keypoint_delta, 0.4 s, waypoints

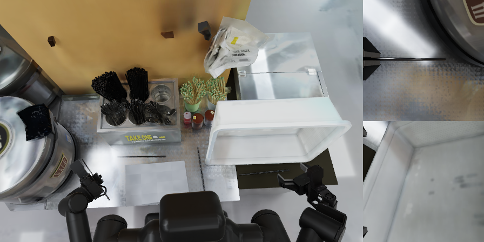R 432 1052 210, -35 59 73, 91 3 41, 107. L -451 1235 198, -27 91 32, 78 1 63, 5. Camera 1297, -1 93 38, 100 2 0

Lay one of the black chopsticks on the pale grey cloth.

L542501479538500509538500530
